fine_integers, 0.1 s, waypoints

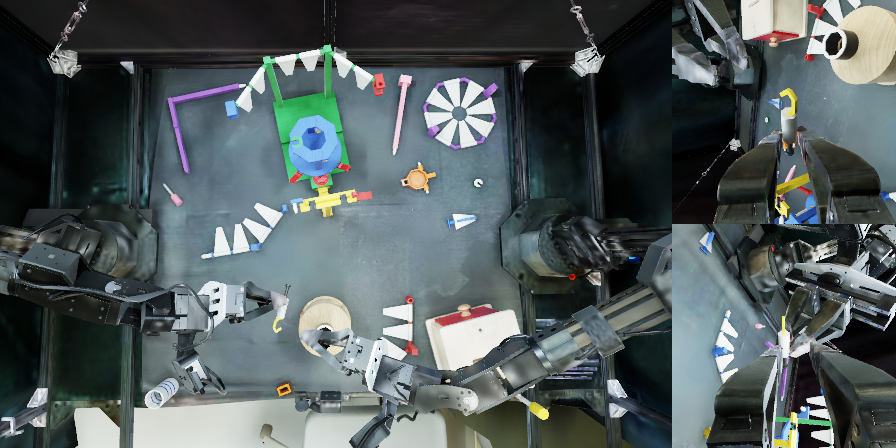R -135 32 287, 23 92 -31, 38 21 90, 21. L -85 83 251, -11 -84 -53, -18 54 -82, 11. Camera -20 6 857, 9 -2 -100, -1 -100 2
-13482,3189,28720,-7085,-24070,-18095,2066,-8522,8279,25106,1630,-25902,14219,1127

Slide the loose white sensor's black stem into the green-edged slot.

-13524,3161,28714,-7165,-24067,-18074,1986,-8578,7989,25913,1851,-25771,14236,0
